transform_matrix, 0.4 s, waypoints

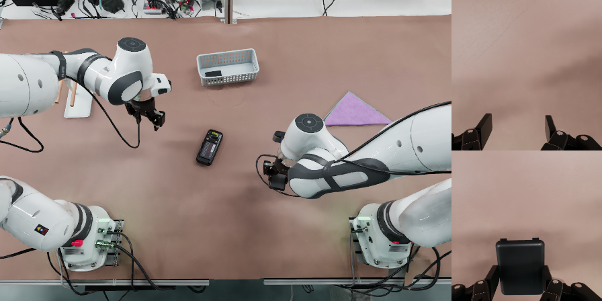R 151 -164 77, -17 5 -98, -21 -98 -1, 56. L 342 313 144, -20 13 -97, -38 -92 -4, 66. Camera -98 28 1036, 35 0 -94, -1 -100 0
right matrix: 0.963 -0.207 -0.174 0.151 -0.201 -0.978 0.051 -0.164 -0.181 -0.014 -0.983 0.077; gripper: 0.056
left matrix: 0.903 -0.382 -0.197 0.342 -0.363 -0.923 0.126 0.313 -0.230 -0.042 -0.972 0.144; gripper: 0.066

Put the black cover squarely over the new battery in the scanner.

right matrix: 0.945 -0.256 -0.203 0.188 -0.250 -0.967 0.055 -0.088 -0.211 -0.002 -0.978 0.074; gripper: 0.016
left matrix: 0.904 -0.369 -0.216 0.357 -0.360 -0.929 0.083 0.376 -0.231 0.002 -0.973 0.166
